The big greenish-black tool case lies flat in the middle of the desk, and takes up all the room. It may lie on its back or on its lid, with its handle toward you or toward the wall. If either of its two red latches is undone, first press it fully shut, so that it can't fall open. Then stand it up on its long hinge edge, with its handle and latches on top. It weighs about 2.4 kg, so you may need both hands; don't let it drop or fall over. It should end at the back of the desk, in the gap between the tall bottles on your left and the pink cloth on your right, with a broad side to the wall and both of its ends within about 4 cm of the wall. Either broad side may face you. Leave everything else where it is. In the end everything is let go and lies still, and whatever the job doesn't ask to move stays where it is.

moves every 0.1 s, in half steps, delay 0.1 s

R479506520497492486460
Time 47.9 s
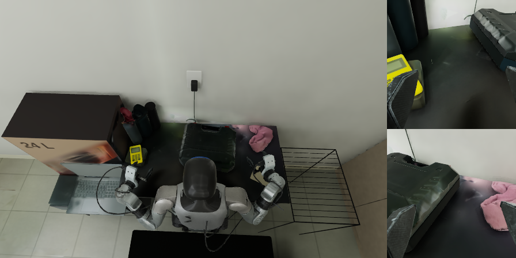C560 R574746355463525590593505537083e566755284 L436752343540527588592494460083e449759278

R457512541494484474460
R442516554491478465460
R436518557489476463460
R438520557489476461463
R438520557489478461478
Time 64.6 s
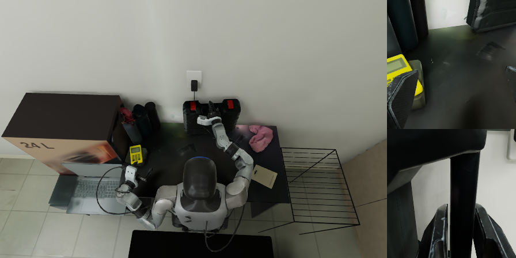C560 R518722419476494597501400494018e557732338 L436752343540527588592494460083e449759278

R508510505488504501490
R509514507488506501490
R509520507486506501490
R509526507484506499490
R508526505484504499490
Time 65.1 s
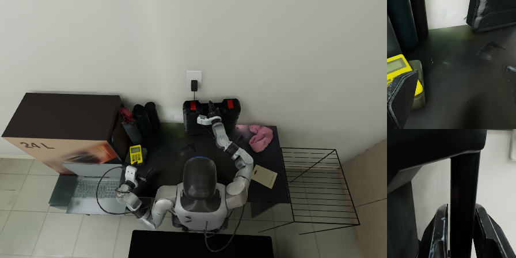C560 R518723419476496597500400496018e557731338 L436752343540527588592494460083e449759278

R508524503484504499490
R508524503486504501490
R508522503486504501490
R508522503486504501490
R508524503486504501490
R508522503488504501490
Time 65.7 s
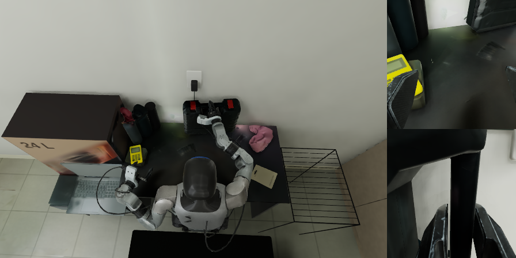C560 R518723420477497597500400497018e556731338 L436752343540527588592494460083e449759278

R506520502490504501490
R506520502490504499490
R506518502492502499490
R506518502494502498490
R506518502494502498490
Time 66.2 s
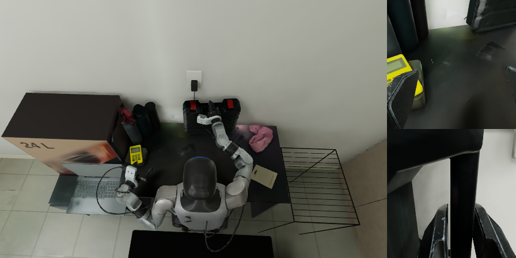C560 R518723420477498597501400499018e556731338 L436752343540527588592494460083e449759278

R504518502494502498490
R504518500494502498490
R504518500494502498490
R504516500494502498490
R506518502494502498490
R506518502494502498490
R502506500488502499521
R500492500482502499521
R502492500486502501517
R502482500
R500480500
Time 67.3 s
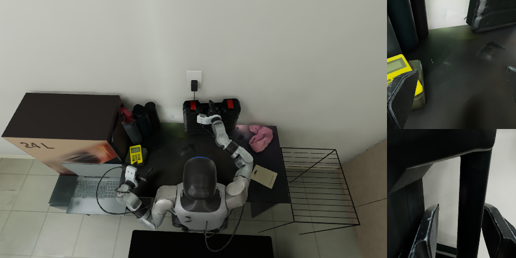C560 R519725420479509597499400509037e556729339 L436752343540527588592494460083e449759278

R500480500
R500480500
R500480500506500502500
R498482500
R498482500
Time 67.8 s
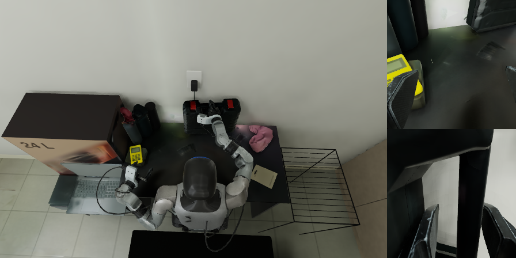C560 R519725420479510597500400510037e556729339 L436752343540527588592494460083e449759278

R498486500
R498492500
R500496500
hold
R505498480
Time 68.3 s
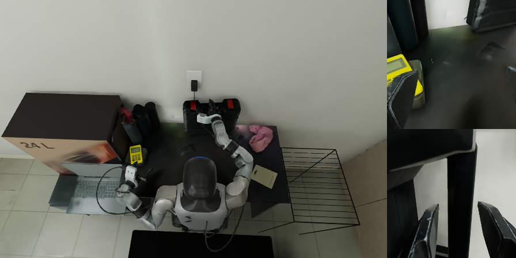C560 R519723420478508597500400508037e557729339 L436752343540527588592494460083e449759278

R509500457
R515502433
R514504421
R512498419
R509496427
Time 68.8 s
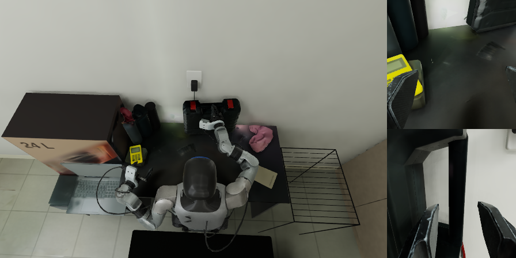C560 R522722409479507597500400507037e563731335 L436752343540527588592494460083e449759278

R508494439
R505500460
R506500468
R508502471
R508500473
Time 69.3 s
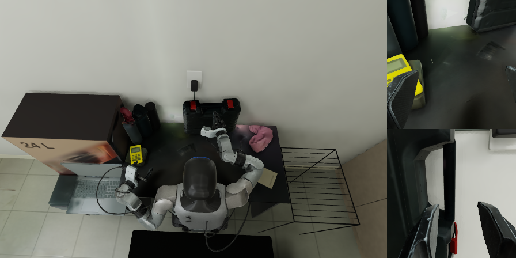C560 R523720398478506597500400506037e568731331 L436752343540527588592494460083e449759278

R506504477
R507506481
R507504483
R507506485
R507506485
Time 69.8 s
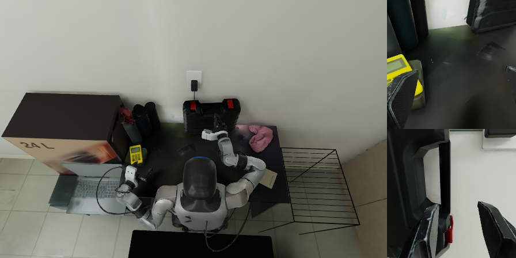C560 R524718394478506597500400506037e569729330 L436752343540527588592494460083e449759278

R507506489
R506508494
R504510498
R504512500
R504512500
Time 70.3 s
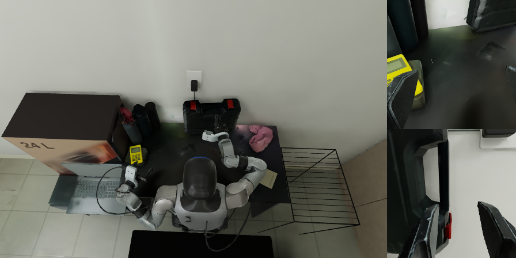C560 R524717392478506597501400506037e570729330 L436752343540527588592494460083e449759278

R504510502
R502508502
R502506502
R502506500
hold
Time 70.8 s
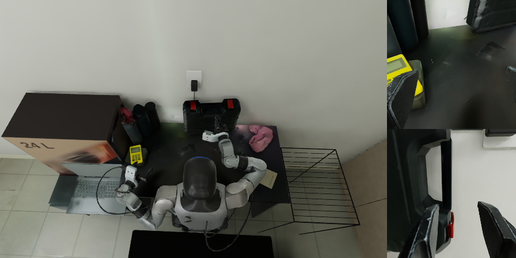C560 R525718392478507597500400507037e570729330 L436752343540527588592494460083e449759278

hold
hold
hold
hold
hold
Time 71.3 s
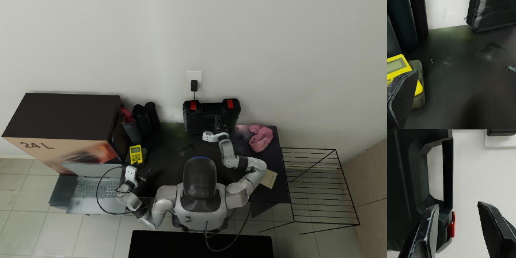C560 R525719392479507597500400508037e570729330 L436752343540527588592494460083e449759278

hold
hold
hold
hold
hold
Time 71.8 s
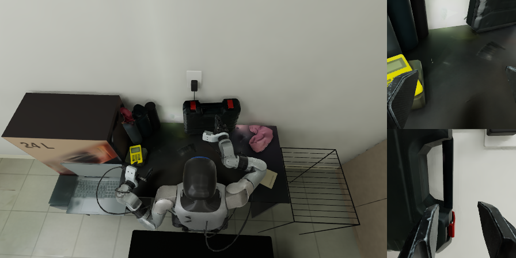C560 R525719392479507597500400508037e570729330 L436752343540527588592494460083e449759278

hold
hold
hold
hold
hold
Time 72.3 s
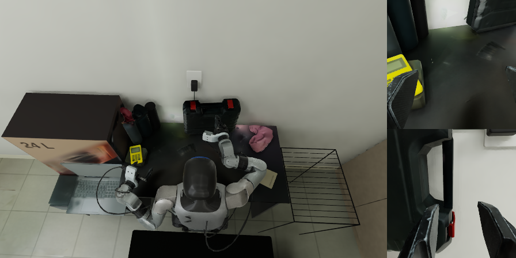C560 R525719392478507597500400507037e570729330 L436752343540527588592494460083e449759278

done
